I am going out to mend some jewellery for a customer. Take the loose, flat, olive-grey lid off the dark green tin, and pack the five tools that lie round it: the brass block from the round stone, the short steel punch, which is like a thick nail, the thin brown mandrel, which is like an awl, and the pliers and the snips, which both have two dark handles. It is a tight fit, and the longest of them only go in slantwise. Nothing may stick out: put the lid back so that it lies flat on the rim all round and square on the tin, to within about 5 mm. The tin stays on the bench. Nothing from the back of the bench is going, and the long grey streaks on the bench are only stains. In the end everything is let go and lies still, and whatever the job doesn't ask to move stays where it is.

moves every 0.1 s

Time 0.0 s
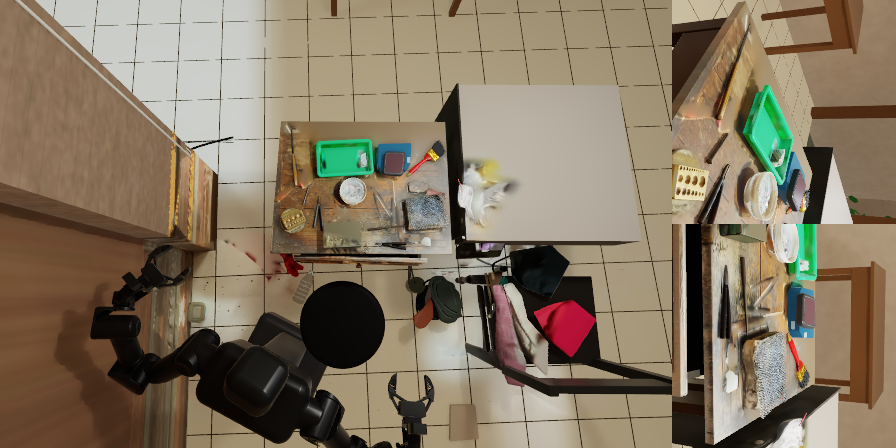C579 R560816186507528596600498493094e514856102 L365814284572524565567504425095e320845178

R495502508498500500500 L510504502496501498500
R490505516496499500500 L520508504492502496500
R482507528494497499491 L536514508486503494490
R477510536492497500491e531488512 L545518510482504492490
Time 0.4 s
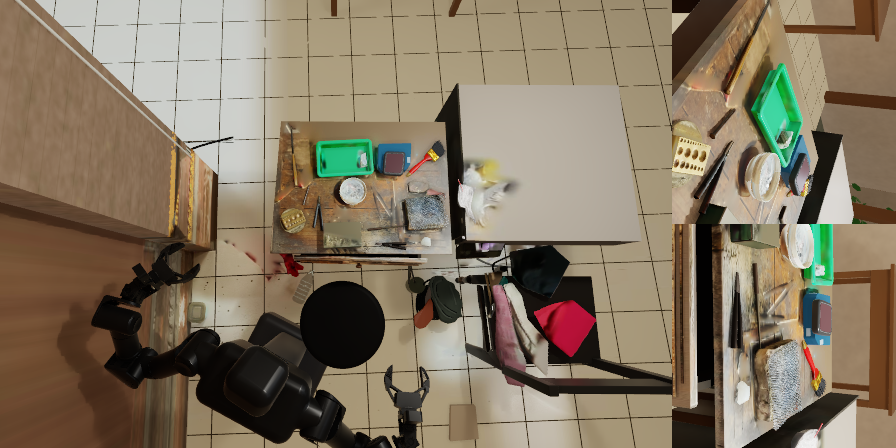C579 R555819195506534594600498494091e520854105 L376818286575528560564488425091e316842185

R474510539491497499486e532475502 L550520510481505492484
R478510536491498499490 L549520511480504492488
R478512537491498501488 L549522510479505491486
R475512540490497501491e525447483 L548523510479505491491
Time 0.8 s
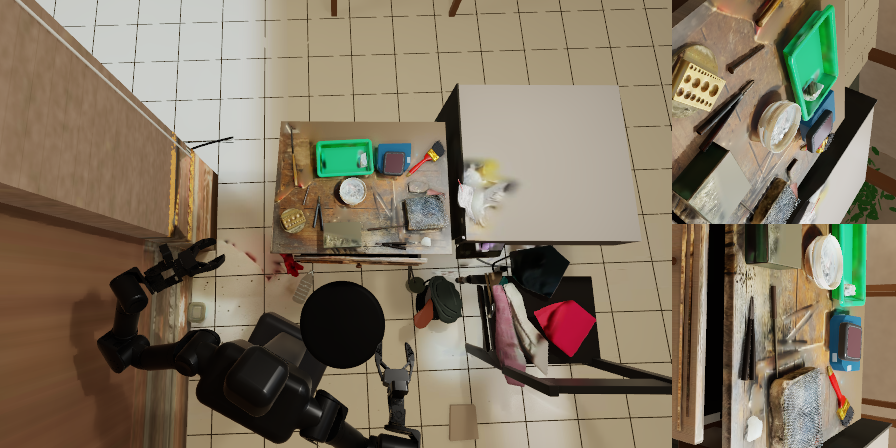C579 R546822210504544590600496497077e533842105 L397825290583532546556459428075e311833199

R474514540489497501488e525437483 L549524510479504492487
R475520537488497502491 L549524510479504492491
R476518537489497501488 L549525510479504492487
R476516537490497501491 L549525510479504492491
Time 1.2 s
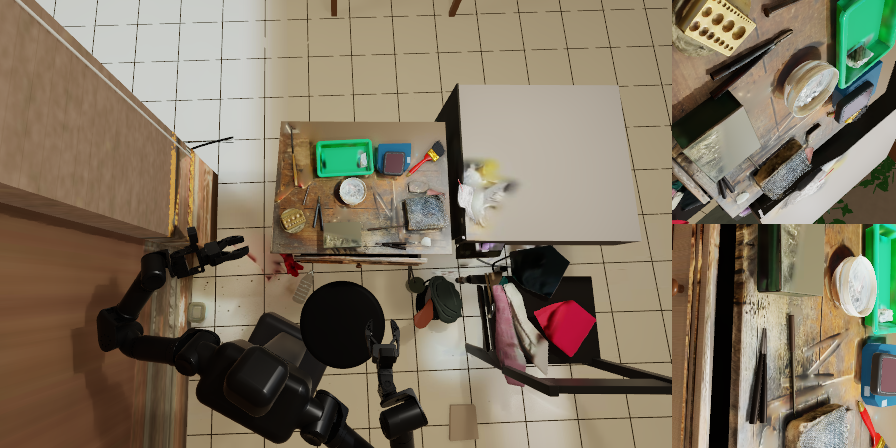C579 R536827227500556583600497501064e544818107 L417832294589533532545433441062e310823215

R475515537490497501488 L549525510479504492487
R476515537490498500491 L548525510479504492490
R476515537490498500488 L548525510480504492487
R476515537490497501491 L548525510480504493490
